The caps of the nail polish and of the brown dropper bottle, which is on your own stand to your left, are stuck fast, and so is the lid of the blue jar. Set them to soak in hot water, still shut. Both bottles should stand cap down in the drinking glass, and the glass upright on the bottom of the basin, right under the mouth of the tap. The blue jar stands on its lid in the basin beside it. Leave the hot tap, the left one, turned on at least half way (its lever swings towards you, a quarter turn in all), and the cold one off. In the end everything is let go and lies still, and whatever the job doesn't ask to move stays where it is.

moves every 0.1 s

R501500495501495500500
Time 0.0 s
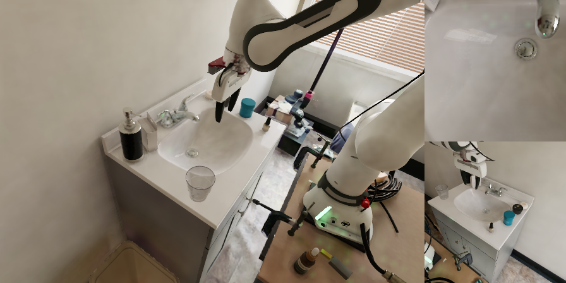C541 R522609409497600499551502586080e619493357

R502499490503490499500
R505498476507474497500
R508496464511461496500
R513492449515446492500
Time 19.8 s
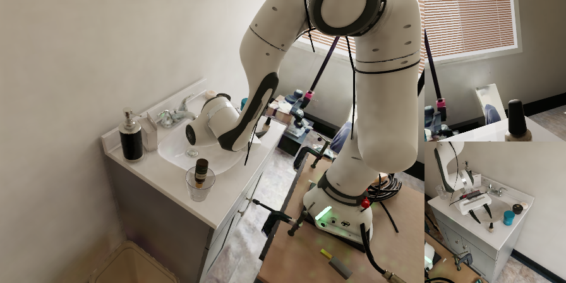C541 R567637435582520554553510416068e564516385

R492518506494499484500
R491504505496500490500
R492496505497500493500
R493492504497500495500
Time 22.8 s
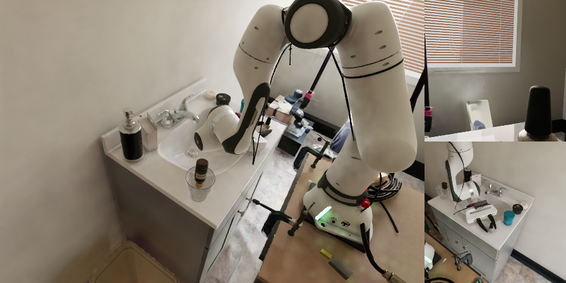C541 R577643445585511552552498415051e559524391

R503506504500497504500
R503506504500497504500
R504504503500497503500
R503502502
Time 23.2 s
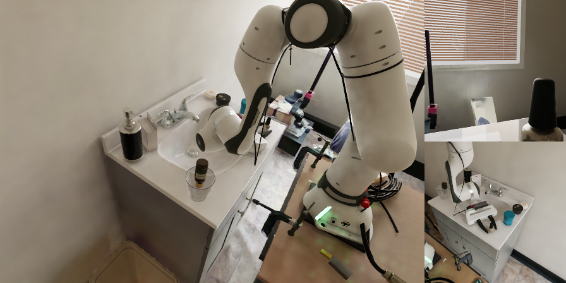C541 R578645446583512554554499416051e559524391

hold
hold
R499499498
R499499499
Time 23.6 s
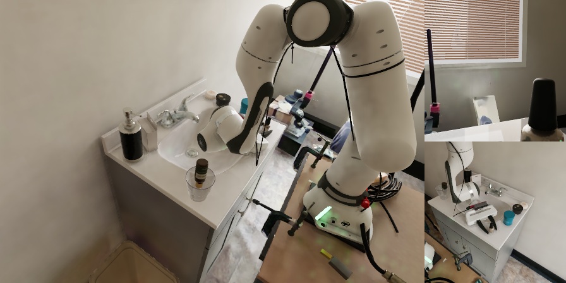C541 R578645446583513554555500416051e560524391

hold
hold
hold
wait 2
R500499500500500499460
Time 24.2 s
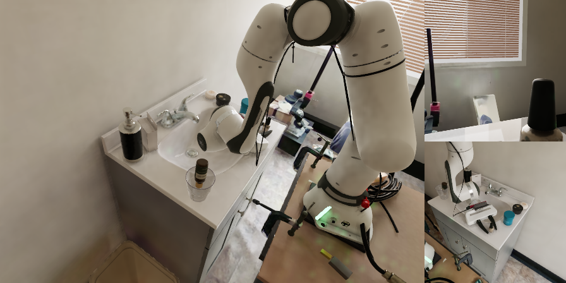C541 R578645446583514554555500416044e560523391

R500499500500500499460
R500499500500500499463
R500499500500500499471
R500499500500500499471
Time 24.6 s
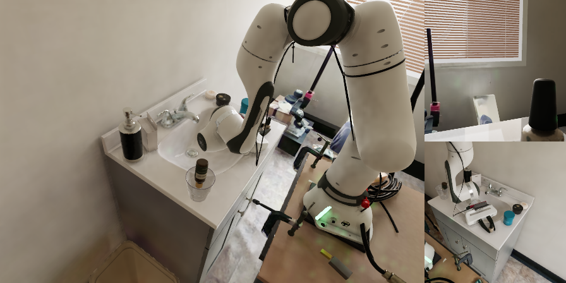C541 R578645446583514554555500416030e560523391

R500499500500500499471
R500493500501501501490
R500487500502501503490
R499468500504502507490
R500451499506502511490
R495437493513504519490
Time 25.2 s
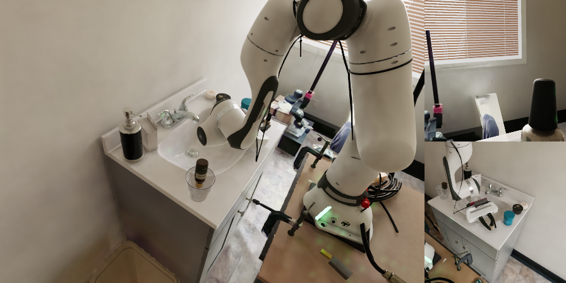C541 R577638447582516555554506416030e565517389

R490429486520506525490
R477432471531509534490
R466439459540512540490
R455447450548515545490
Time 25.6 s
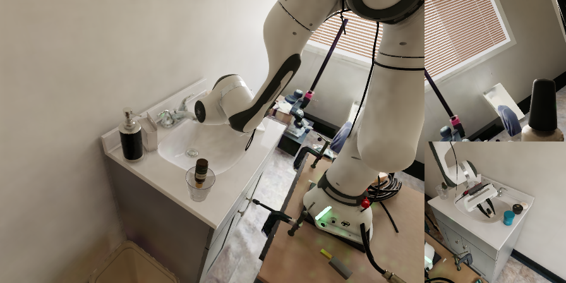C541 R571621444580525555543541419030e578505381

R448454445552518547490
R444458444553521549490
R441459445553523550490
R440463444551522549490
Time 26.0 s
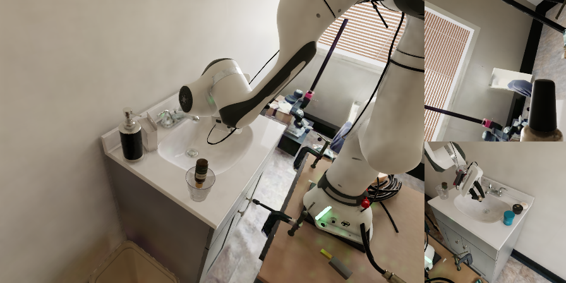C541 R553606427573534559492590458030e585499370

R441466442549521548490
R443473435546517545490
R446479430544513542490
R448486423541507538490
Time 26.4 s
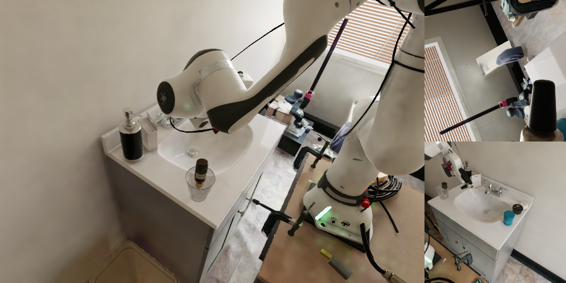C541 R538598413566537566451587500030e586498365

R449492419539502536490
R450498416537499535490
R449500416536497536490
R448501418534494538490
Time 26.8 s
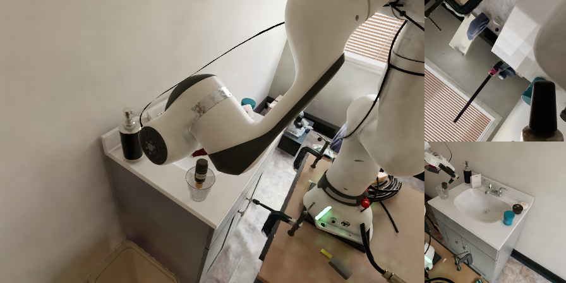C541 R523594387548530582420553527030e579501356

R447501420532492539490
R453508424529489535490
R459513427526486530490
R468522435523484522490
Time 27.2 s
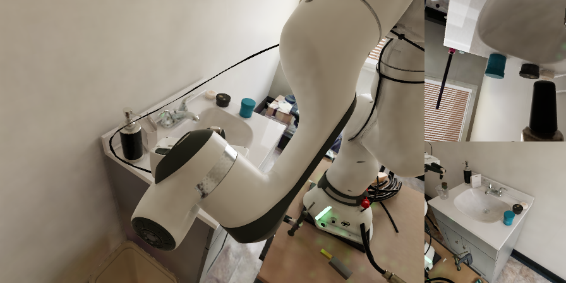C541 R511594365526519595404516523029e571507347

R475527441521483516490
R483525455517486511490
R487521466513490508490
R491513480508495505490
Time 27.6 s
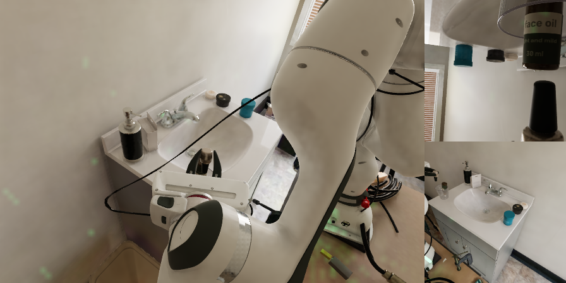C541 R507600353509507599400504509029e564514339

R493506488505499504490
R494502493503501503490
R495501494502502503490
R496502494501502503490
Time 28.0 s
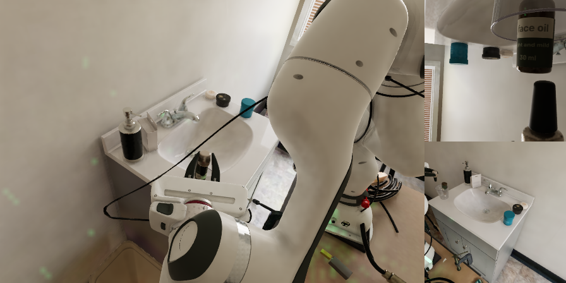C541 R506601352507504600400502507029e563516337

R497503494501501502490
R498503495
R499503496
R500502497
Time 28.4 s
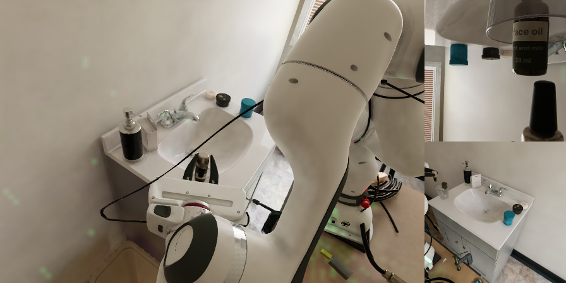C541 R505602351508504600400500508029e562517337

hold
hold
hold
R501499501
